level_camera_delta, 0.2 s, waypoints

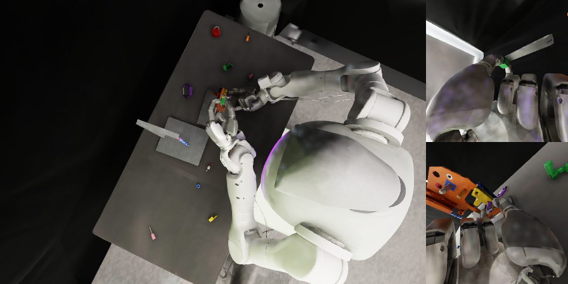R 74 1008 298, -96 -18 22, 21 8 97, 27, tips -52 -69 199, -49 -102 198, -29 -70 100, -9 -76 95, 8 -85 85. L 34 775 213, 19 -18 97, -98 5 20, 11, tips -42 87 190, -41 105 190, -23 78 97, -4 79 90, 17 85 83. Camera 1089, 0 100 9, 100 0 0

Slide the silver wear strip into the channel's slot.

R500500500500500500502t500500500i500501500 L500504500500500500489i500500500m500500500
